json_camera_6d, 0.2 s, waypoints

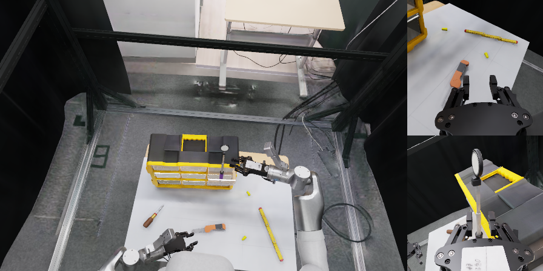R 122 109 1068, -95 -23 22, 32 -62 72, 24. L -47 430 1103, 87 -14 46, 43 68 -60, 31. Camera 1346, 2 -49 -87
{"right": {"position": [0.122, 0.109, 1.068], "rotation": [0.025, -0.753, -0.658, 0.316, -0.618, 0.719], "gripper": 0.024}, "left": {"position": [-0.047, 0.430, 1.103], "rotation": [0.229, -0.722, -0.653, 0.427, 0.677, -0.599], "gripper": 0.031}}

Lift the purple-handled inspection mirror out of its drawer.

{"right": {"position": [0.120, 0.108, 1.067], "rotation": [0.025, -0.746, -0.666, 0.317, -0.626, 0.713], "gripper": 0.023}, "left": {"position": [-0.047, 0.429, 1.103], "rotation": [0.233, -0.714, -0.660, 0.429, 0.684, -0.589], "gripper": 0.030}}
